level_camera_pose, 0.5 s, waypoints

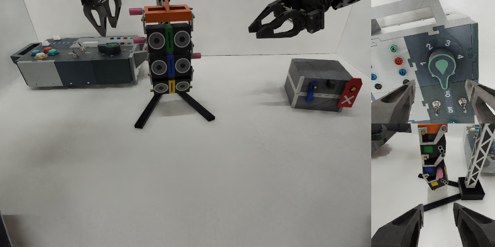R 153 136 500, -92 36 -15, -16 0 99, 35. L -219 161 654, -3 100 7, -21 6 -98, 60. Camera 315, -1 61 79, 100 2 0
R538534375408536485484500599035 L445540413497600507479506402060

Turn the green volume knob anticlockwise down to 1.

R538534375408536485484500599036 L444541414497600506479505402060
